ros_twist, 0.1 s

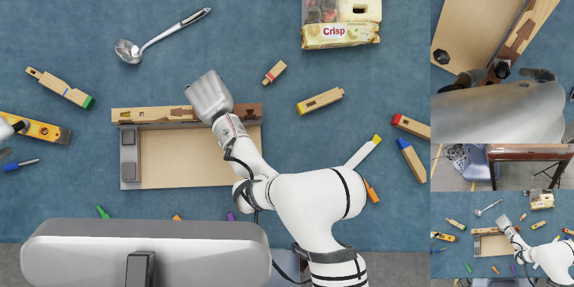R 464 -23 130, 0 0 -100, 82 58 0, 51, tips 2 93 126, -9 136 149, -17 78 93, -35 75 87, -51 83 81. L 373 368 213, -1 -28 -96, 75 -64 18, 40, tips -1 87 124, 19 122 151, 18 80 75, 34 84 73, 51 87 68. Camera 226 -42 1136, 15 0 -99, 0 -100 0

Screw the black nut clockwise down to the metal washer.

right_twist: {linear: {x: 0.003, y: 0.002, z: -0.001}, angular: {x: 0.03, y: 0.00, z: 0.74}}
right_gripper: {position: 0.058}
right_thumb: {thumb_x: 0.000, thumb_y: 0.000, thumb_z: 0.000}
right_index: {index_x: 0.000, index_y: 0.000, index_z: 0.000}
right_middle: {middle_x: 0.000, middle_y: 0.000, middle_z: 0.000}
right_ring: {ring_x: 0.000, ring_y: 0.000, ring_z: 0.000}
right_little: {little_x: 0.000, little_y: 0.000, little_z: 0.000}
left_twist: {linear: {x: 0.000, y: 0.000, z: 0.000}, angular: {x: 0.00, y: 0.00, z: 0.00}}
left_gripper: {position: 0.042}
left_thumb: {thumb_x: 0.000, thumb_y: 0.000, thumb_z: 0.000}
left_index: {index_x: 0.000, index_y: 0.000, index_z: 0.000}
left_middle: {middle_x: 0.000, middle_y: 0.000, middle_z: 0.000}
left_ring: {ring_x: 0.000, ring_y: 0.000, ring_z: 0.000}
left_little: {little_x: 0.000, little_y: 0.000, little_z: 0.000}
